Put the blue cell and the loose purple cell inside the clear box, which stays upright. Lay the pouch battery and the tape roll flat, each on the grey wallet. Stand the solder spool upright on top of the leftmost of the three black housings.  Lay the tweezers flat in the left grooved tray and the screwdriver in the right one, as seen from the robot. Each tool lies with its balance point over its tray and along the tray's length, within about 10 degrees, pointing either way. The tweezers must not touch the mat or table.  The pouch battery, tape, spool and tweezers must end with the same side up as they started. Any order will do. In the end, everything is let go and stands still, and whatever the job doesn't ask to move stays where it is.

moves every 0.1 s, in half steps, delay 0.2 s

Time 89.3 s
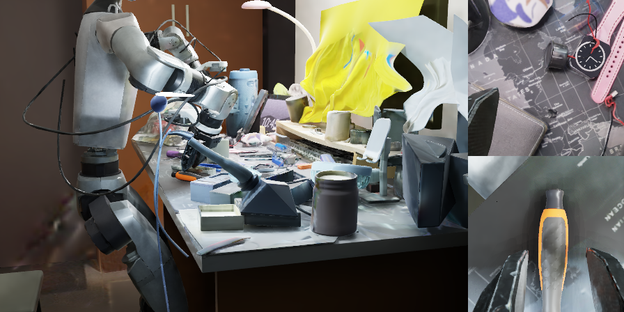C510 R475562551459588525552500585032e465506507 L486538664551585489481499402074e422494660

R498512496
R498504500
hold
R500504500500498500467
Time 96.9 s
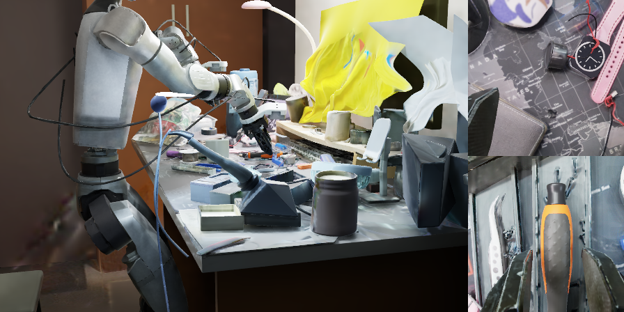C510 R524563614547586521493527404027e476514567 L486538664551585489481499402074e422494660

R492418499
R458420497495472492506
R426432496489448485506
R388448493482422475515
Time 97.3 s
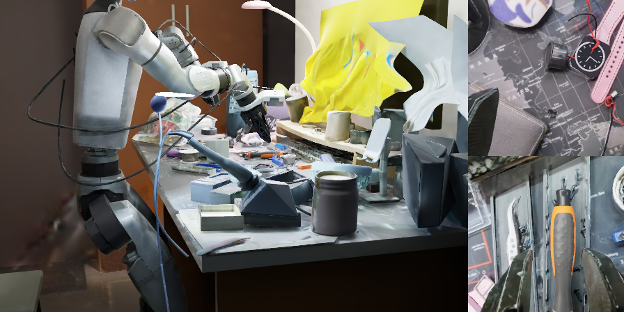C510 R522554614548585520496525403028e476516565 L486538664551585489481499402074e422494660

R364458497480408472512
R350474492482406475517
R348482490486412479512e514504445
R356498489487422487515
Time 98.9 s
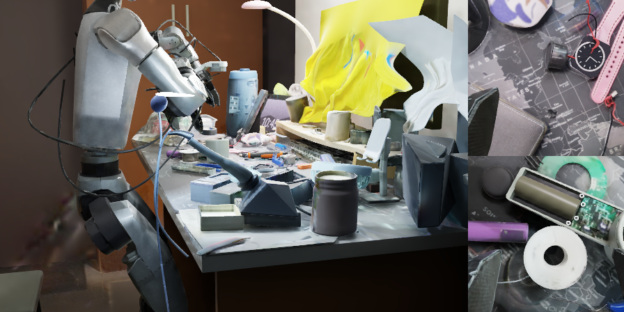C510 R472549609530584545584499445064e476521550 L486538664551585489481499402074e422494660

hold
hold
hold
R498520498502502500500
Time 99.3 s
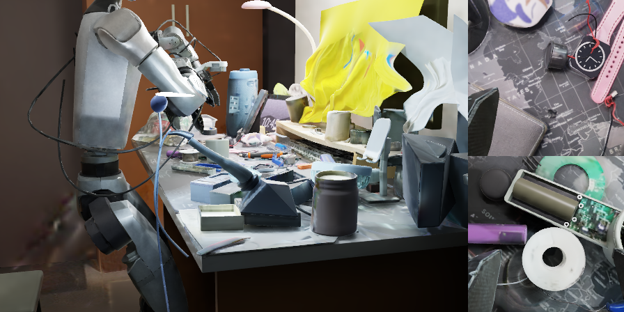C510 R472549609530584545583500445064e476522549 L486538664551585489481499402074e422494660

R498540496
R502554496502504494500
R502558496503502492500
R502548498502502494500
R502538500
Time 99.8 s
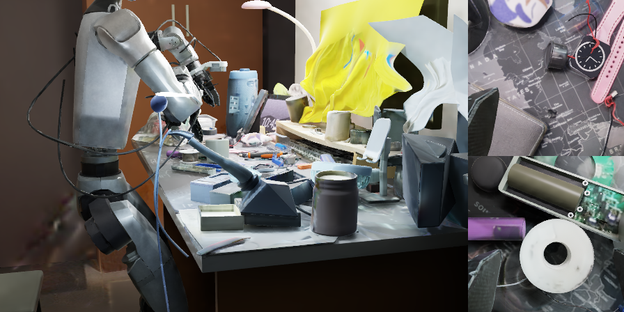C510 R472556608529584545582502443064e473524547 L486538664551585489481499402074e422494660

R500520502
R500510500
hold
hold
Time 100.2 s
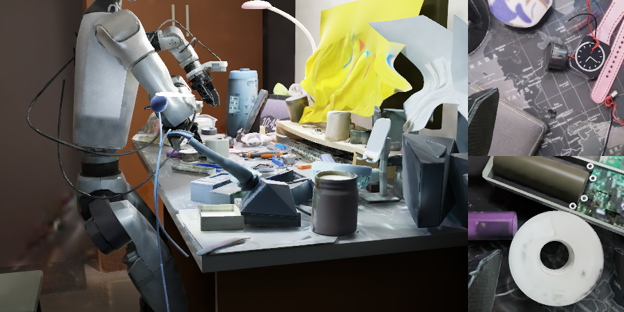C510 R472562608531583545581501442064e471526545 L486538664551585489481499402074e422494660

R496500500500498498460
R496500500500498498460
R498500502500498498460
R498500500500498500460
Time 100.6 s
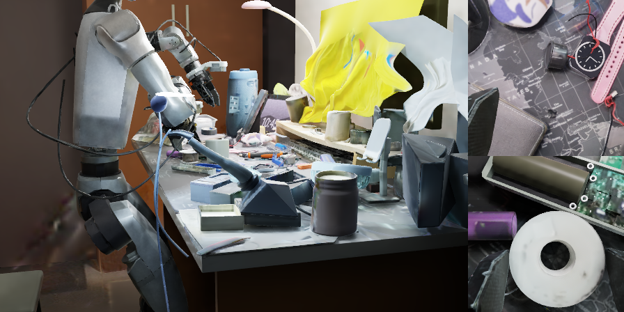C510 R472562608532583546581501442054e471526545 L486538664551585489481499402074e422494660

R498500500500498500460
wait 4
R498490500
R500478500
R500450498
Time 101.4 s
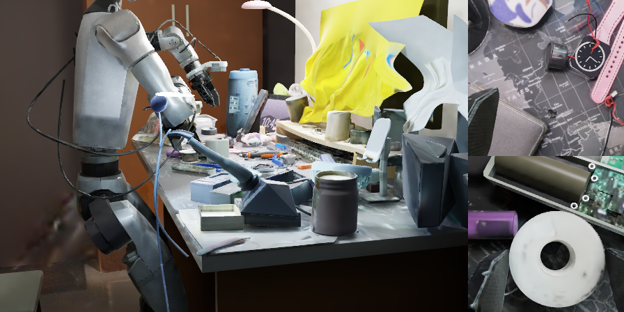C510 R472562608531583546582501443054e471526545 L486538664551585489481499402074e422494660

R504426498504500498490
R505420482
R509424465506498498490
R517444431506498498490
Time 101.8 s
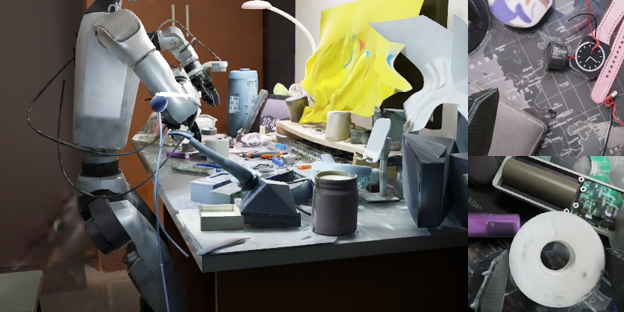C510 R472554607532583546583500444054e474524544 L486538664551585489481499402074e422494660

R523458412510498499490e535428386
R526472398508498501490
R518476403510494503490
R527478408508496501490
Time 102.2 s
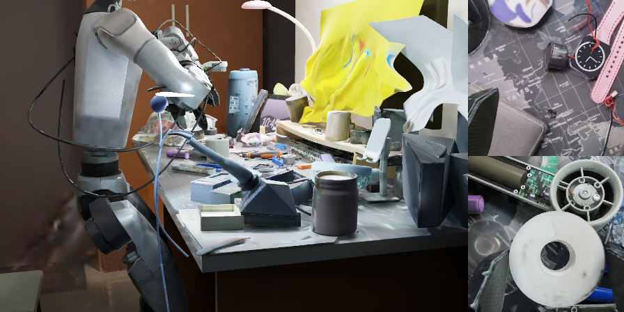C510 R477546592534581547583498444054e478514531 L486538664551585489481499402074e422494660

R537476415508496497490
R542478423506496496490
R548480424504496494490
R554480420506496494490
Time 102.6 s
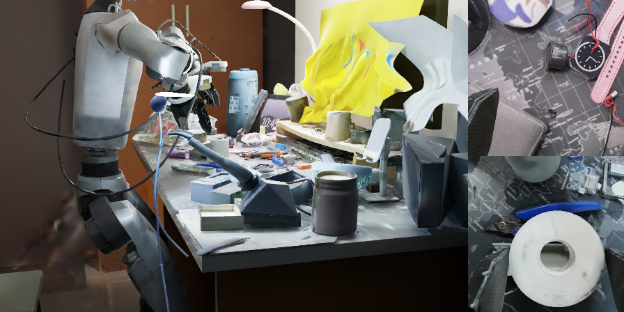C510 R480545573529583548584502445054e470499509 L486538664551585489481499402074e422494660

R561480411505496492490
R572476399505494488490
R578472396507494487490
R577476386505494488490
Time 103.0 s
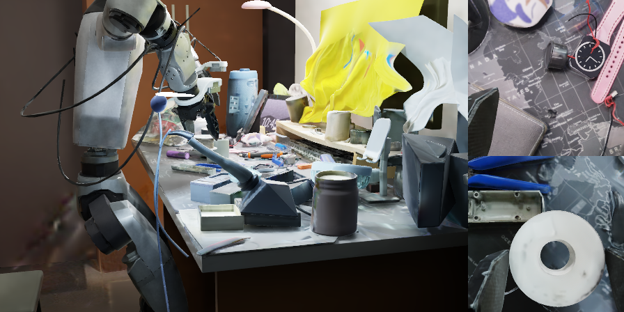C510 R485545554526585546584504445054e458477502 L486538664551585489481499402074e422494660

R570484375503496492490
R553510392
R541530417494500496490
R526540452494500496490
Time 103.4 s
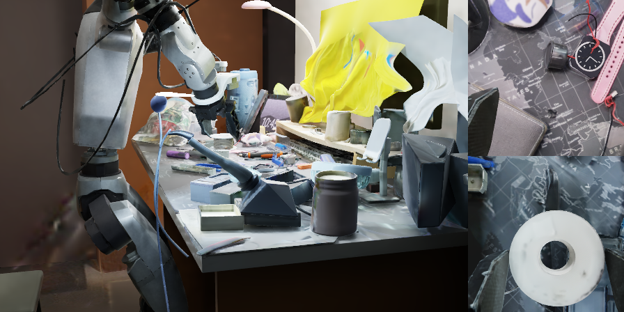C510 R496543536527582551586504449054e457468506 L486538664551585489481499402074e422494660

R521540466492502495490
R518530479492502493490
R519522483492502493490
R519508483492502493490
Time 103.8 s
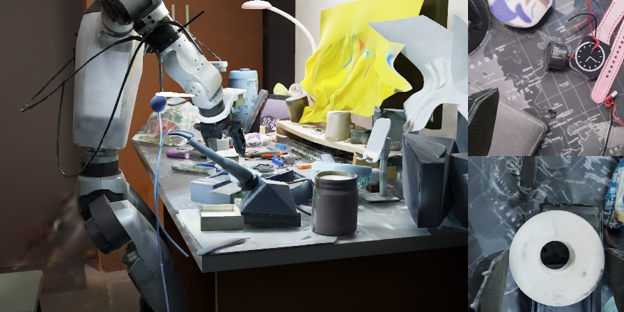C510 R498551530525582551586506449054e457477502 L486538664551585489481499402074e422494660

R517500485494502494490
R513498483494502496490
R513498483494504496490
R513498483494504496518
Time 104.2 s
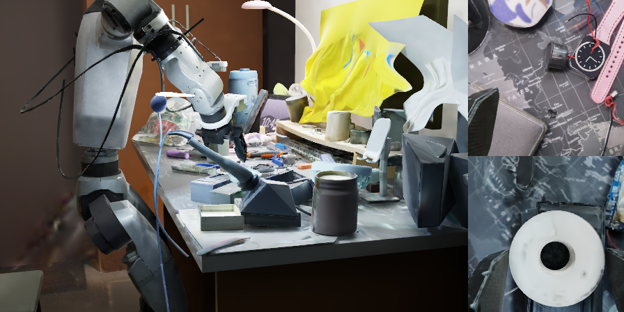C510 R498553530526582551586504450054e456480501 L486538664551585489481499402074e422494660

R513498483494504496518
R511498487496504498515
R506496496
R504496498
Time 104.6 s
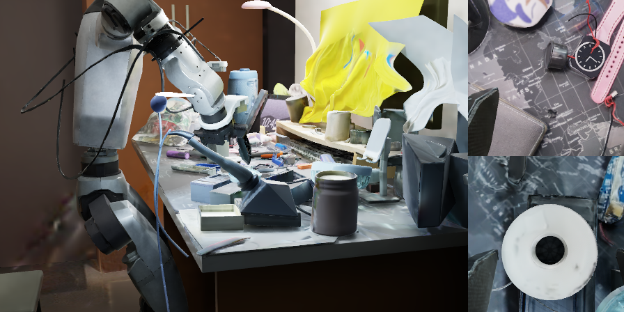C510 R499553528527583549586503448070e456480501 L486538664551585489481499402074e422494660

hold
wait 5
R498490500500500500510 L491506487504514506500
R498480500500500500510 L484512473507530511500
R494460502502498500506 L472522452515554517500
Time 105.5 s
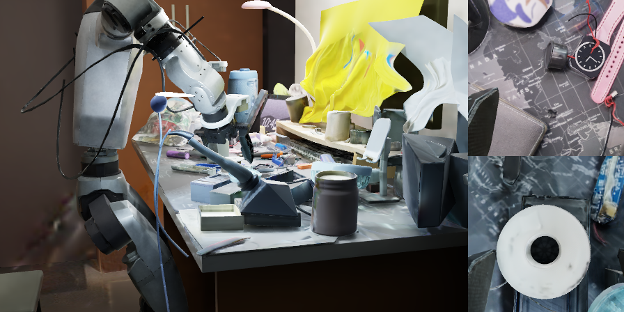C510 R500553528528583548585501448073e457479501 L486538663551586489480499402074e422494660

R492448503506496502500 L463528437519572520500
R497432484510492503500 L456532426520586522500
R503424464516488505500 L452536422520592522500
R515426439514490499500 L452536420521596518500
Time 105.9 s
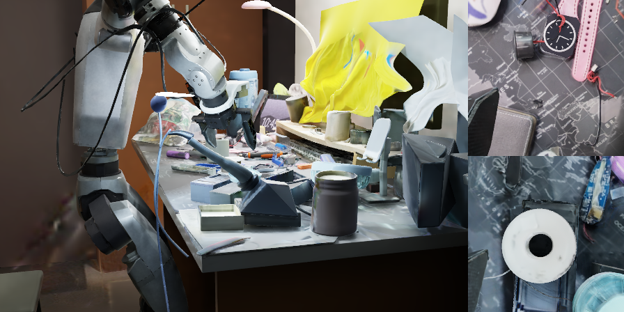C510 R500544527527583549587501450080e457472504 L482541655537591481450502413074e422492660

R522432427511494493500 L450538424519598518500
R519450437507498489500 L450538424517598513500
R514466451505500490500 L450536424515598511500
R506484472 L450536426515600509500
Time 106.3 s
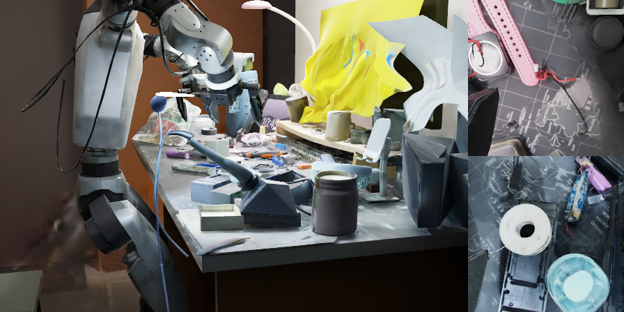C510 R503532518525578557590503456080e457468505 L474546642516596476411503454074e424492660

R503494484 L452534426513600507500
R499502492 L453532436514592503500
R498504494 L456530442512584501500
R498504494 L465522457510564501500
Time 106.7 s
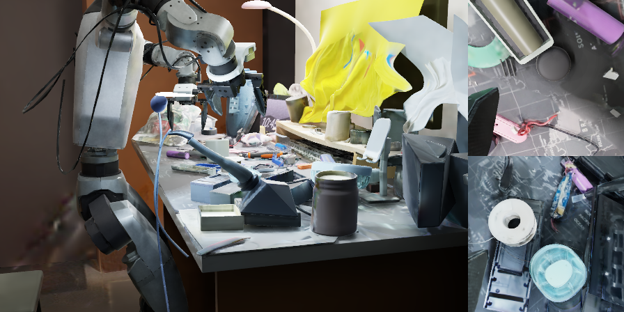C510 R504528514527577558590501457080e457469505 L467552629499598480401501512074e428497660

R498504496 L473518466506548500500
R498502496 L481510482504526502500
L487506489502514502500
L491502493500506502500
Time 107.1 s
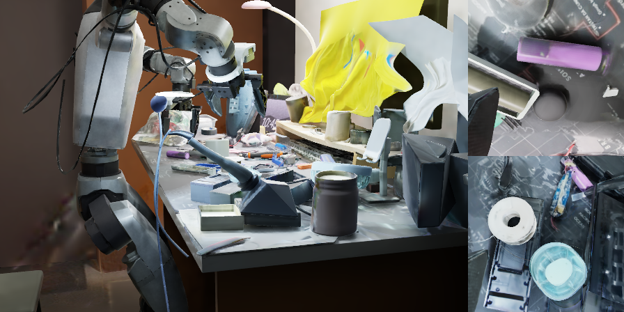C510 R504529513527577558590501457080e457470504 L463555622494599487411500545074e432501659

L492502493
L492502493
L492502493
L494502494
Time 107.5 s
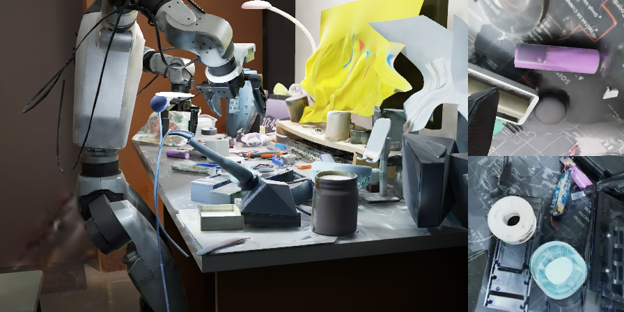C510 R504529513527577558590501456080e457470504 L462555622493599488412500548074e432502659

L496502496
hold
hold
hold
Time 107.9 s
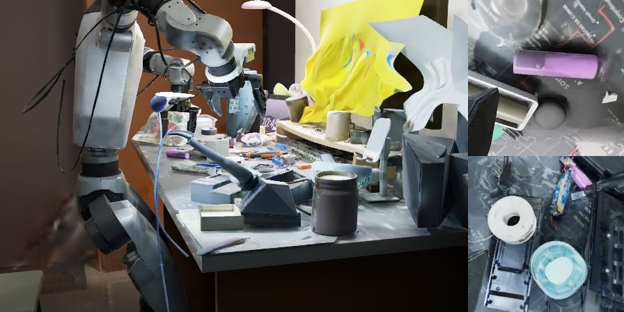C510 R504529513527577558590501456080e457470504 L462556621492599488413499549074e432502659

L500516498506504496500
L502530496513508493500
L502542496519508489500
L502546500521508488500
L500544502515506491500
L500540504508504495500
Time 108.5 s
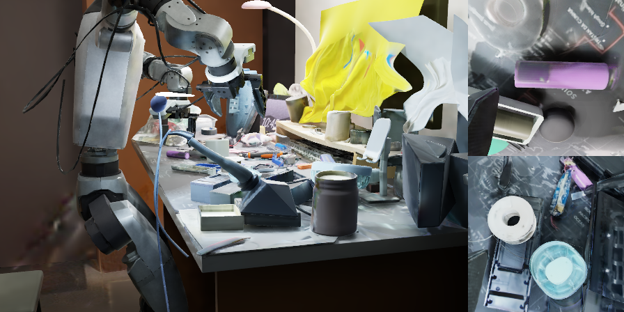C510 R504529513527577558590501456080e457470504 L462561620496600495416500554074e434506657

L500526506e508502499
L502512502e510496499
L498504502
L494504500
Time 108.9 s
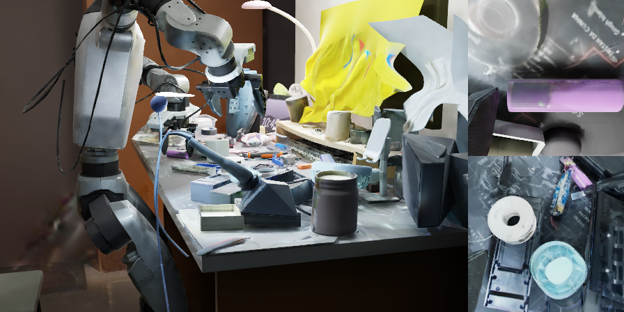C510 R504529513527577558590501456080e457470504 L462566620500600500417500556074e435510656

L498502500500498502460
L498500500500498502460
L498500500500500502460
L500500500500500500460
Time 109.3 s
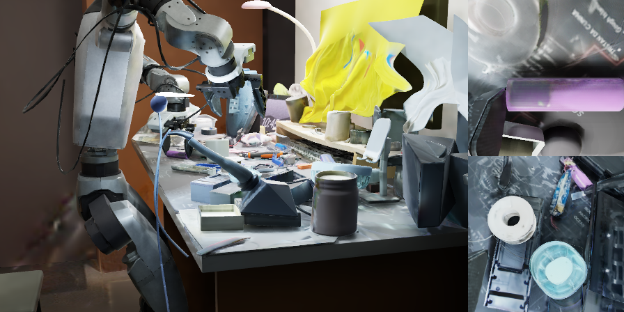C510 R504529513527577558590501456080e457470504 L462567620500600500417500556064e436509656

L500500500500500500460
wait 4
L500488500
L500476500
L500456498492500505490
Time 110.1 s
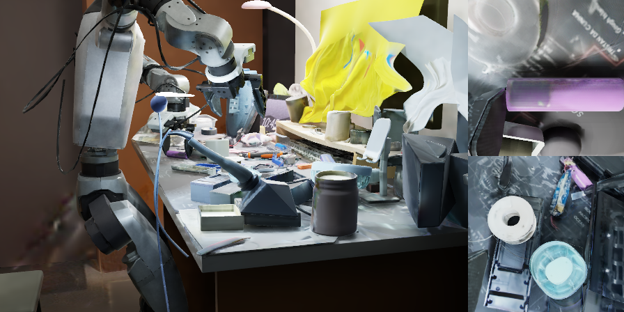C510 R504529513527577558590501456080e457470504 L462567620499600500417499555064e436508656

L502442496485500507490
L524426504478474500490
L548416508475448492490
L573432516471420482490
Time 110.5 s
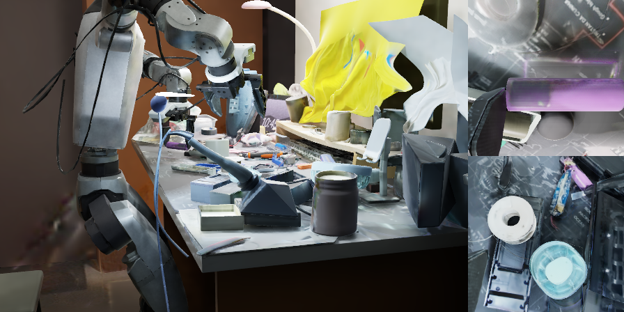C510 R504529513527577558590501456080e457470504 L462559621496600496415499553064e435504658

L587450519470410474490
L592468527468402471490
L596472536468402469490
L596478536462404467490
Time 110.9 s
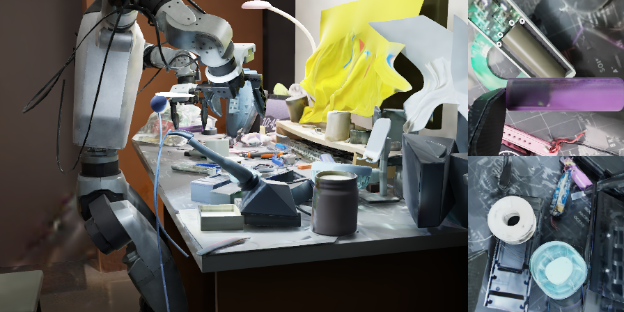C510 R504529513527577558590501456080e457470504 L473550623511597480401513510064e432500659

L595480538461406465490
L593484541459406465490
L591484543459408463490
L585490547459406465490
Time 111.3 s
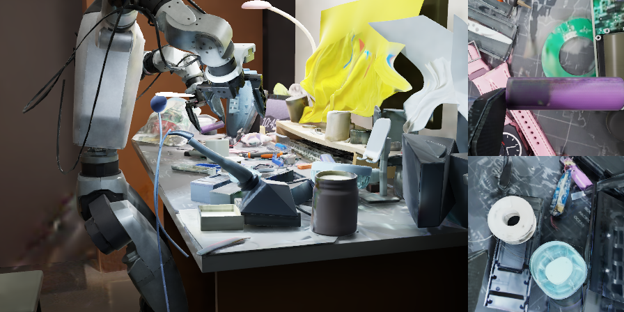C510 R504529513527577558590501456080e457470504 L487549626539587472416522451064e430509657

L582494553460406467490
L578502556464404475490
L574510558465402481490
L564518555475404492490
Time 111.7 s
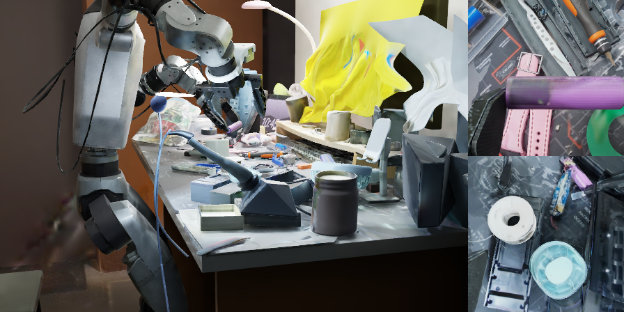C510 R504529513527577558590501456080e457470504 L502550629568570479459514410064e432526645

L556522555484410501490
L539518545495432508490
L525516534501452512490
L512506523505474508490
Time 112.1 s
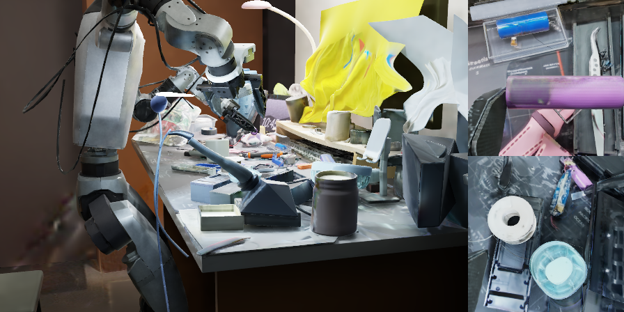C510 R504529513527577558590501456080e457470504 L514553635575565508512497401064e441535627

L507500509504490502490
L504494502
L506488494
L508488497
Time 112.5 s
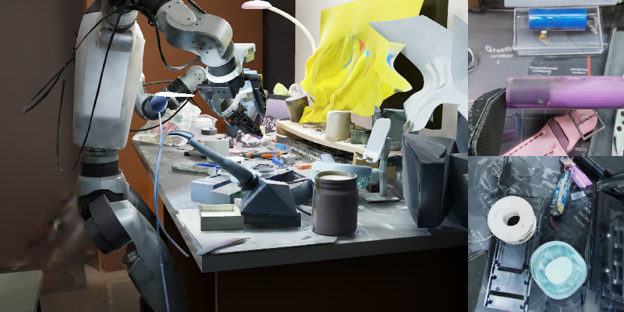C510 R504529513527577558590501456080e457470504 L515556639569570520529499404064e447534621

L508488495
L508488495
L506490496
L504492496
L502496498
hold
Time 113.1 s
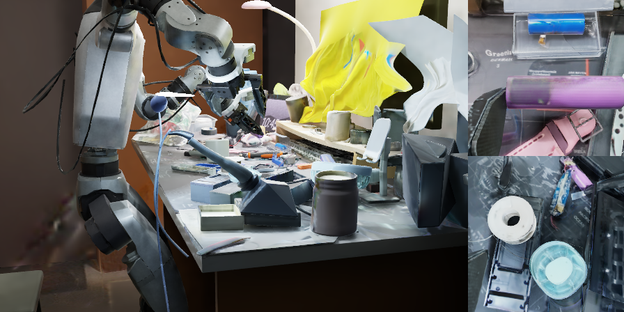C510 R504529513527577558590501456080e457470504 L516555639570569520529499404064e447534621

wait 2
L516508505
L529514508500496500490
L545528516500494502490
L552534522500492504490
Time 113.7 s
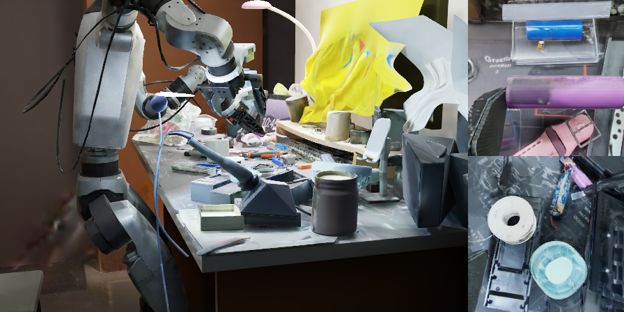C510 R504529513527577558590501456080e457470504 L518555639571568521528500404064e448533621

L546538524500492504490
L534538521500494502490
L521534518
L515526513
